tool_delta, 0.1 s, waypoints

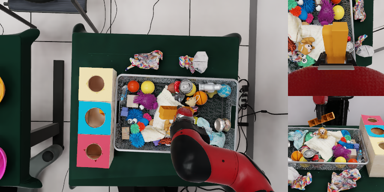R 128 788 -76, 2 95 31, 20 -30 93, 37. Camera 1031, 1 100 -1, 100 -1 0

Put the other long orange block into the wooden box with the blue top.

R540494462494509514463
